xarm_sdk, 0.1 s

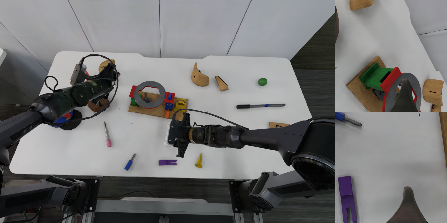R 209 -27 105, 28 53 -80, 96 -16 23, 46. L 385 203 229, 73 -21 -65, 48 -51 71, 56. Camera -12 3 765, 44 -2 -90, 0 -100 2
right.set_servo_cartesian([209.1, -26.7, 105.5, 163.8, -33.9, 89.6])
right.set_gripper_position(396)
left.set_servo_cartesian([384.6, 203.2, 229.2, 132.4, -15.9, 59.9])
left.set_gripper_position(481)

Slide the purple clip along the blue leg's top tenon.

right.set_servo_cartesian([172.6, -26.7, 93.5, 167.8, -36.9, 93.0])
right.set_gripper_position(402)
left.set_servo_cartesian([384.5, 203.4, 229.1, 132.5, -15.9, 59.9])
left.set_gripper_position(478)
